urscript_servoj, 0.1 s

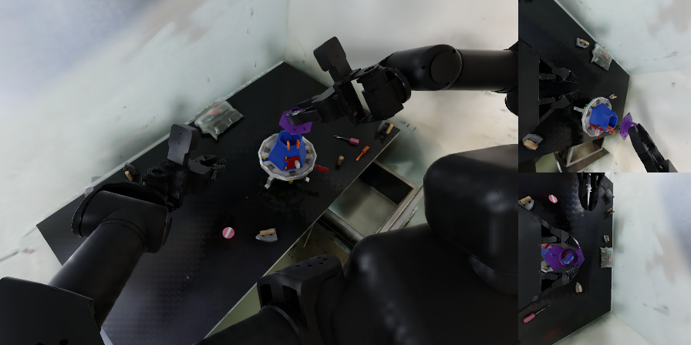R joints 73 -156 -96 -107 -143 33 -61, 464 116 253, 58 43 -70, 59 -81 -1, 40. L joints -29 123 -46 -128 90 3 -22, 415 336 165, 62 -53 -58, -64 -76 1, 17. Camera -29 326 767, 54 -12 -83, -21 -98 1
servoj([1.2659, -2.7263, -1.6675, -1.8625, -2.4970, 0.5693, -1.0578]) # right
rq_move(146) # right
servoj([-0.5117, 2.1450, -0.8016, -2.2397, 1.5718, 0.0453, -0.3759]) # left
rq_move(210) # left

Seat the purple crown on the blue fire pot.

servoj([1.2678, -2.7541, -1.6585, -1.8644, -2.5014, 0.5472, -1.0766]) # right
rq_move(255) # right
rq_move(206) # left
